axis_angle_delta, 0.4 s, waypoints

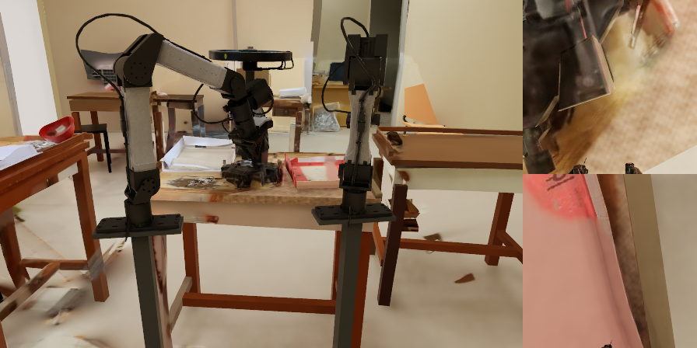R 257 -397 134, 24 -11 -96, -41 -91 0, 0. L 199 -33 118, 36 -26 -90, -65 -76 -4, 17. Camera -873 83 413, 94 -12 -31, -13 -99 0

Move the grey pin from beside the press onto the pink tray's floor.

right position: 0.1 -0.1 0.0; rotation: 0.46 0.08 0.89 0.5
left position: 2.5 -5.5 -3.1; rotation: 0.53 0.20 0.82 5.0; gripper: 1.8
